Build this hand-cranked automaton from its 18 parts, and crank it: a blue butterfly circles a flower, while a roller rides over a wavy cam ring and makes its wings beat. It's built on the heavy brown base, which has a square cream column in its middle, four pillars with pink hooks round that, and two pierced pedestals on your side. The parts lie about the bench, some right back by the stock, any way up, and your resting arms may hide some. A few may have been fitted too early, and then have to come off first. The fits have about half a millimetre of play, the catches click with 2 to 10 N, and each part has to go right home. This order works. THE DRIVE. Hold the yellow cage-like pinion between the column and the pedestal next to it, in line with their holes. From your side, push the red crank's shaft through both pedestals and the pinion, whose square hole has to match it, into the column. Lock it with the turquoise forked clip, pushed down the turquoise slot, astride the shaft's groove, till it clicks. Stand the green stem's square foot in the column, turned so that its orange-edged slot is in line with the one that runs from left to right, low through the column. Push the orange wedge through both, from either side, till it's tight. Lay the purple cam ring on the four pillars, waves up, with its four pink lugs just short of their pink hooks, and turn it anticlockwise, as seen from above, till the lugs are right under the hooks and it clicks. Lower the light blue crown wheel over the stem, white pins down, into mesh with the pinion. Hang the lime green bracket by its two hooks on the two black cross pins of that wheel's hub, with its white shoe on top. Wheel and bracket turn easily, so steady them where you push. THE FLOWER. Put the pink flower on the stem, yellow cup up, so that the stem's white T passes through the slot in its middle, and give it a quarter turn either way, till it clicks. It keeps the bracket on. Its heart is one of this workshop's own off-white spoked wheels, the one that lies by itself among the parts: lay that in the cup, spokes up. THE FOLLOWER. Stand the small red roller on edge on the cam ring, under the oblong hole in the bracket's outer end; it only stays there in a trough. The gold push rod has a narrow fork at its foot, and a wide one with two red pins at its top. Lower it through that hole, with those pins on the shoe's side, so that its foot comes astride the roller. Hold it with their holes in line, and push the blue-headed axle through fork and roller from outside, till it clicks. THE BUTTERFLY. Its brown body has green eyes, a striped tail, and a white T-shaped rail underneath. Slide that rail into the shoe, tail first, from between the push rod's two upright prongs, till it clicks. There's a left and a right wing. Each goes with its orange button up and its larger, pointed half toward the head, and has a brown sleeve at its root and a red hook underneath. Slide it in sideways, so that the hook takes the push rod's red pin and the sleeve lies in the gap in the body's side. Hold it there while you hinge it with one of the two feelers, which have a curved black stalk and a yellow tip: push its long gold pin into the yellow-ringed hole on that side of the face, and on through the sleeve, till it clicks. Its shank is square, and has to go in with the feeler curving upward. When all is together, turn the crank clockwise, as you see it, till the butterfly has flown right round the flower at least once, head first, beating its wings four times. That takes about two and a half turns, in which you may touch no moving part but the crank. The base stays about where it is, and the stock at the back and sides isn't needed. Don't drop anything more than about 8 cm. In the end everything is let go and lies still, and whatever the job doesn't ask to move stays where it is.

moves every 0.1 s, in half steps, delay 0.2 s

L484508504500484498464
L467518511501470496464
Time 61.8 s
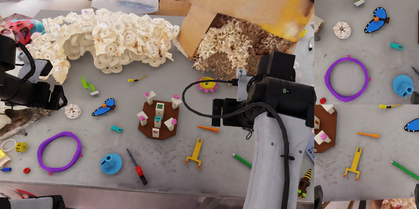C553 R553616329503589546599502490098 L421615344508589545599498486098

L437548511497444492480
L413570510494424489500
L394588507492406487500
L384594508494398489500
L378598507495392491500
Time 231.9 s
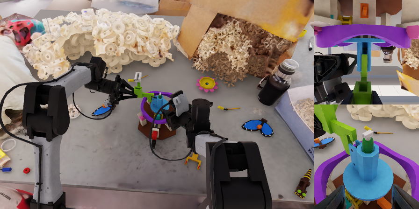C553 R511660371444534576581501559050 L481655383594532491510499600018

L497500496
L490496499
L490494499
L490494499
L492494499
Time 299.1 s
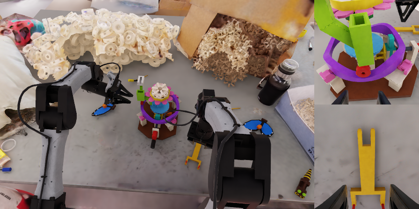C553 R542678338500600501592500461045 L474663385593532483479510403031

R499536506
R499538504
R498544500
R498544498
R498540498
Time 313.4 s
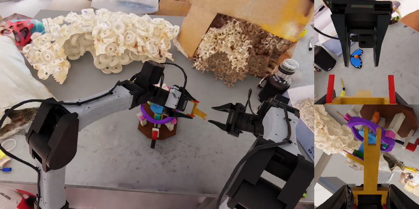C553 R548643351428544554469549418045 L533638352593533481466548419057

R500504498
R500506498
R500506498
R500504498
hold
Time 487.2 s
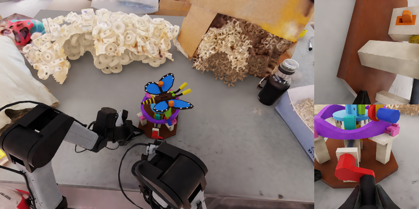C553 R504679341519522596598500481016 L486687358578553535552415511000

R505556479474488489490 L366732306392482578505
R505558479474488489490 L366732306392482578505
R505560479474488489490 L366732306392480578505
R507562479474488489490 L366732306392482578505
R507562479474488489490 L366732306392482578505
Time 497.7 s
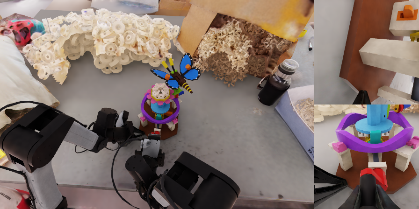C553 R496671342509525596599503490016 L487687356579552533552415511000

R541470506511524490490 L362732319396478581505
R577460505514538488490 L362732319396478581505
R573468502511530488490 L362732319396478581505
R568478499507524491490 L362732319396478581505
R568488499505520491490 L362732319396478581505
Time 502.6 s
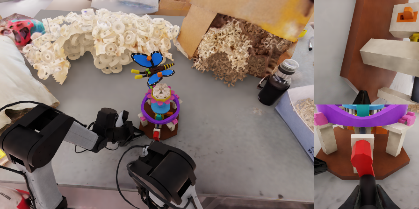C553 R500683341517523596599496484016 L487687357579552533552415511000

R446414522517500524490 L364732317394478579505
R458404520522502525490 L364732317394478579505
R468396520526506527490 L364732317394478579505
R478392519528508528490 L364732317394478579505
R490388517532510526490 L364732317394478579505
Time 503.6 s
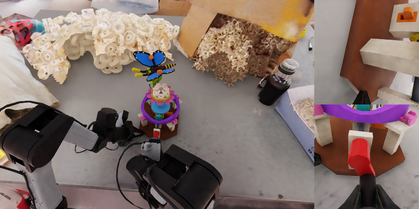C553 R502682341519534592598486485016 L487687357579552533552415511000

R478398517539508531490 L364732317394476579505
R476400517539508531490 L364732317394476579505
R474402518539508531490 L364732317394478579505
R474402518538506529490 L364732317396478579505
R474402518538506529490 L364732317394478579505
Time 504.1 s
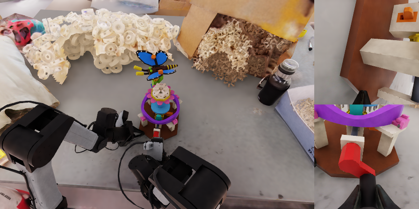C553 R504681340519534592598486485016 L487687357579552533552415511000

R474402518536506529490 L364732317394476579505
R474402518536506529490 L364732317394476579505
R474404518536506529490 L364732317394476579505
R472404518536506529490 L364732317396478579505
R472404518536506529490 L364732317396478579505
R472404518536506529490 L364732317396478579505
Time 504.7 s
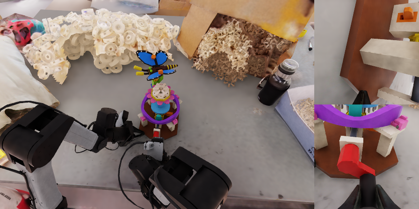C553 R504681340519533592598486485016 L487687357579552533552415511000

R482436517541504535490 L364732317394476579505
R490468516546500540490 L364732317394476579505
R469494510533492534490 L364732317394476579505
R454512504513484520490 L364732317396478579505
R446500505506484513490 L364732317396478579505
R434498505506480513490 L364732317394478579505
R428488508508482513490 L364732317394476579505
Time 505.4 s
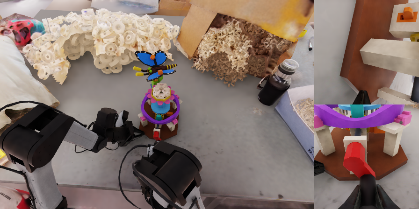C553 R502683341513524596599502486016 L487687357579552533552415511000

R425480510510484515490 L364732317394476579505
R427470512512486514490 L364732317394476579505
R425462514515488518490 L364732317396478579505
R429456516514488516490 L364732317396478579505
R431454515514488514490 L364732317396478579505
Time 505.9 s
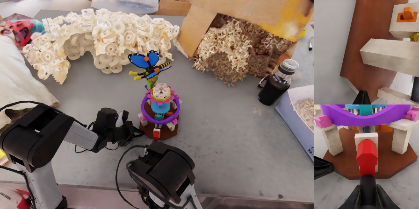C553 R498683342512523597599505486016 L487687357579552533552415511000

R439456514514488512490 L364732317394476579505
R445458514512488513490 L364732317394478579505
R447460511512486513490 L364732317394478579505
R449462511512486511490 L364732317394476579505
R449462511512486511490 L364732317394476579505
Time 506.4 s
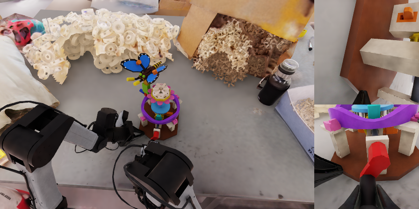C553 R496682342512522597599506486016 L487687357579552533552415511000

R449462511510486511490 L364732317394476579505
R449462511510488511490 L364732317396478579505
R453464511510488511490 L364732317396478579505
R455464510510488511490 L364732317394478579505
R455466510510486511490 L364732317394476579505
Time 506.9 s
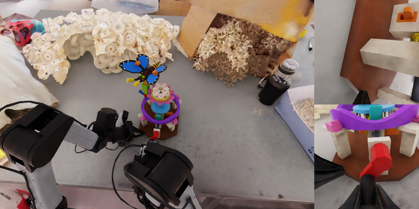C553 R495682342512521597599506486016 L487687357579552533552415511000

R455466510510486511490 L364732317394476579505
R457466510510488511490 L364732317394476579505
R457466510510488511490 L364732317396478579505
R457468510510488511490 L364732317396478579505
R457468510510488513490 L364732317394478579505
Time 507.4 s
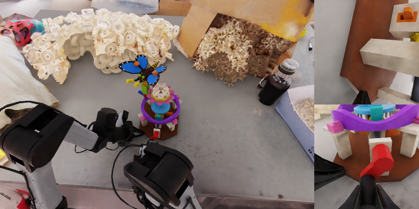C553 R495682342512521597599506486016 L487687357579552533552415511000

R457468510510488513490 L364732317394478579505
R457468510510488511490 L364732317394476579505
R457468510508488511490 L364732317394476579505
R459468510508488511490 L364732317394478579505
R459470510508488511490 L364732317396478579505
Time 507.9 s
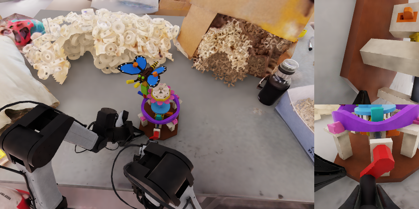C553 R495682342512521597599507486016 L487687357579552533552415511000

R459470510508488511490 L364732317394478579505
R459470510508488511490 L364732317394476579505
R459470510508488511490 L364732317394476579505
R459470510508488511490 L364732317394476579505
R459470510508488511490 L364732317396478579505
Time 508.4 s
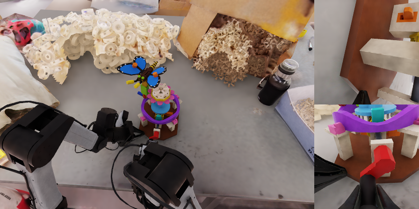C553 R494681342512520597599507486016 L487687357579552533552415511000

R461470509508488511490 L364730317396478579505
R461472509508488511490 L364732317394478579505
R461472509508488511490 L364732317394476579505
R461472509508488511490 L364732317394476579505
R487468508504504499490 L364732317394476579505
R513464506503522490490 L364732317396478579505
R509454507503520492490 L364732317396478579505
R503444508508518497490 L364732317394478579505
R509436509510516503490 L364732317394476579505
R517432510513518504490 L364732317394476579505
R529432508512520502490 L364732317394478579505
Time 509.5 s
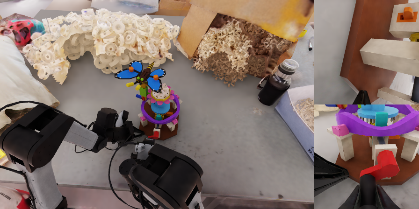C553 R493679343515523596599500485016 L487687357579552533552415511000

R539432507512522502490 L364732317396478579505
R543440504512522500490 L364732317394478579505
R545446502510520499490 L364732317394478579505
R545452502510518501490 L364732317394476579505
R546454500510518503490 L364732317394478579505
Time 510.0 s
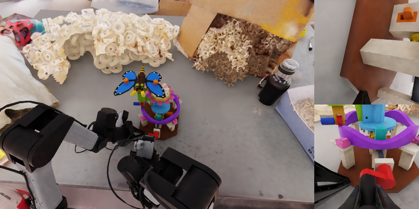C553 R493673342515523596599500485016 L487687357579552533552415511000

R543458502512520502490 L364732317394478579505
R539462503512520500490 L364732317394476579505
R537466503512520500490 L364730317396478579505
R537466503512520500490 L364732317394476579505
R537464503512520500490 L364732317394476579505
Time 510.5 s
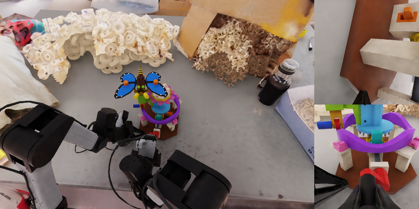C553 R495672342514524596599500486017 L487687357579552533552415511000

R537464503512520500490 L364732317394476579505
R535466503512520500490 L364732317396478579505
R533468504512520500490 L364732317396478579505
R529472504512518502490 L364732317394478579505
R527472504512518502490 L364732317394476579505
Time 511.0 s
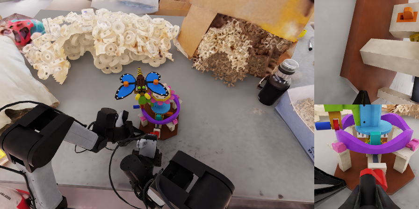C553 R496671342514524596599499486016 L487687357579552533552415511000

R525474503513518504490 L364732317394478579505
R523474503513518504490 L364732317394476579505
R523476503511518505490 L364732317394476579505
R523476503511518505490 L364732317394478579505
R521476503511518505490 L364732317396478579505
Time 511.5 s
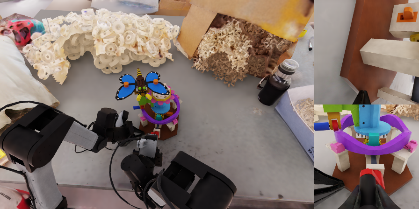C553 R496671342515524596599498485016 L487687357579552533552415511000

R521478503511516505490 L364732317394478579505
R519478503511514505490 L364732317394476579505
R517480504509514505490 L364732317394476579505
R515480504509514505490 L364732317394476579505
R515480504509512505490 L364732317396478579505
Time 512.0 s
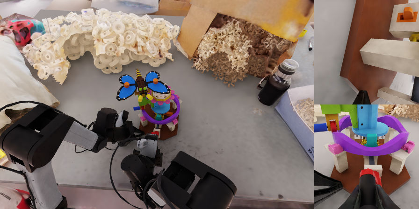C553 R497671342516523596599497484016 L487687357579552533552415511000

R515480504509512505490 L364732317396478579505
R515482504509512505490 L364732317394478579505
R514482502509512505490 L364732317394476579505
R495522491490494501540 L397680355421482559505
R475564477473476498540 L431630394447488540505
R479570467470476490532 L456578429471492522505
R500500500500500500506 L500500500500500500505
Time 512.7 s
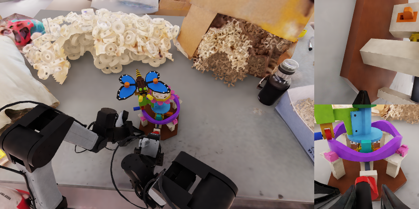C553 R500666343522518596597506477041 L486688356578553533553416512000

R500500500500500500500 L500500500500500500505
R484512500493490495500 L503502510498500500505
R459554496477472481500 L503502510498500500505
R443588496463460467500 L503502508500498500505
R435596499458456461500 L501502510500498500505
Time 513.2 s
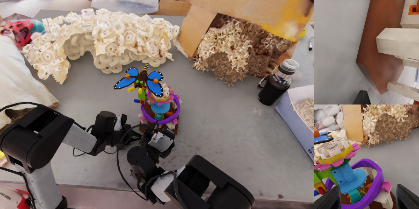C553 R508650344541503591585534460060 L485689354577555532553416513000

R433600499458452461500 L501502510500498500505
R432600501456452460500 L501502510500498500505
R436600503458452461500 L501504508500498502505
R440590502461456463500 L499506504498498502505
R450574503465460468500 L498508500498498502505
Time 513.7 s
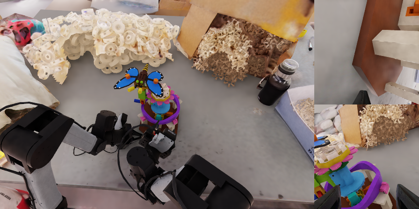C553 R508651344542503591585533460060 L486688354578554532553416513000

R456556506473466478500 L498506500498498502505
R464544505477472483500 L498504500498500500505
R468536504480476489500 L500502500500500500505
R474528504485480492500 L500502500500500500505
R480520503489484495500 L498502500500500500505
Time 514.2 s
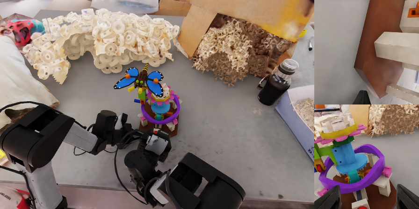C553 R504659343532509594592519466060 L486689355577555532553417513000

R486508504496490501500 L498502500500500500505
R492502503 L500502500500500500505
R496498503 L500502498500500500505
L500502498500500500505
R502496500 L498502498498500500505
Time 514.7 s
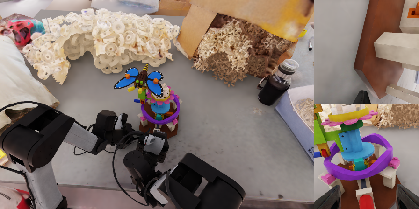C553 R501662344525514596595514473060 L486689355577555532553416513000

R502496500 L498502498498500500505
R501506492495502497491 L497498494496500503505
R498514482491500493491 L499494490494500503505
R481518466486494488494 L498476498496500501505
R469516454486490486500 L497460506500500498505
R463518453489488491500 L496450527507500495505
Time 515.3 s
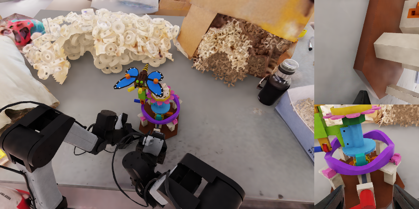C553 R500664342523517596596510475051 L486689355577555532554417514000

R464524460493490495500 L503440548517500490505
R479536477498496500500 L499446553517498490505
R488548489503502504500 L498458541513498492505
R501550496502504498500 L501472522509500495505
R508540497501504496500 L502478512508502497505
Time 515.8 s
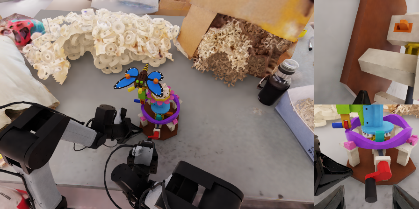C553 R491670335513523596599504486051 L485685360577553535552416513000

R506512499 L503480508508502497505
R504498501505504503500 L503480508508502497505
R504492501505504503500 L503480508508502497505
R504494499504504501500 L503480508508502497505
R506494499504504501500 L503480508506502497505
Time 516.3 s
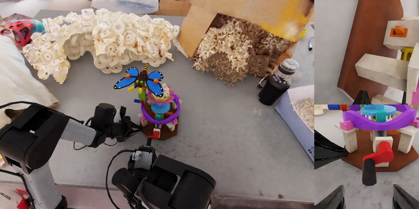C553 R491678334513525596599501486051 L485684361577553536552415513000

R506494499504504501500 L503482508506502497505
R506496499 L503484508506502497505
R504496499 L501488504504502497505
L500490502504500497505
L500490502502500498505
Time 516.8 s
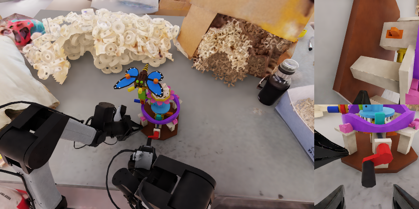C553 R492677334514523596599502485051 L485683362578552536551415511000

L500492502502500498505
L500494500502500500505
L500498500500500500505
L500500500500500500505
L500502500500500500505
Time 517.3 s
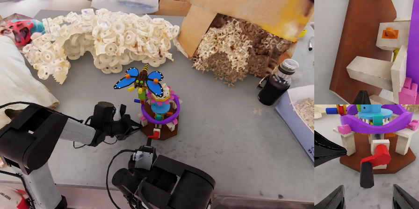C553 R492677334515523596599502484051 L485682362578551536551414510000

L500502500500500500505
R494504515498496500500 L505506503500498500505
R490506528498492500500 L507510507502496500505
R490508542498492500500 L512520511500496500505
R491506550500492502500 L512532511498494500505
R494502545501496504500 L507546505492494503505
